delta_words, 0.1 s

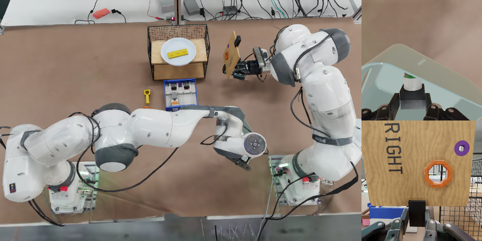R 228 918 693, -100 0 -7, -7 0 100, 27. L 298 996 310, 18 95 27, -83 0 56, 38. Camera 1055, -1 91 40, 100 1 0

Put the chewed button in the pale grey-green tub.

R right 0 close 27 L right 2 down 1 away 2 tipaway 1 ccw 1 open 19
